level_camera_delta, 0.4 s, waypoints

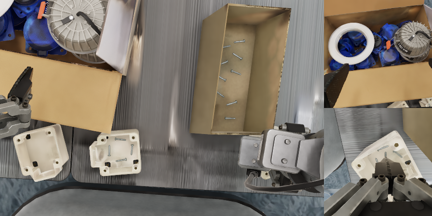R 197 689 -107, -2 100 -9, 14 9 99, 1. L -166 474 30, 15 81 56, 97 -1 -25, 100. Camera 724, 4 100 -5, 100 -4 0

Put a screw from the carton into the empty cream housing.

R505509500501500499511
